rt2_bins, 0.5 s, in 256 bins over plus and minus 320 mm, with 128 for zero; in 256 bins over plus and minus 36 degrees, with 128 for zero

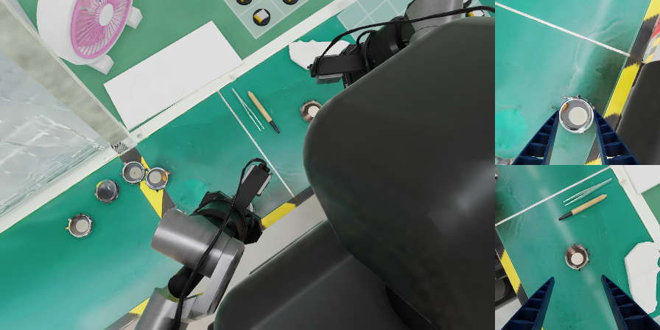R 265 -224 83, 16 34 -93, 90 -44 -1, 63. L 193 52 22, 15 -35 -93, -93 -38 -1, 44. Camera 102 99 945, 17 -12 -98, -57 -82 0

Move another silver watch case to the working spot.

0 128 128 128 128 128 128 93 128 128 126 128 128 128 205
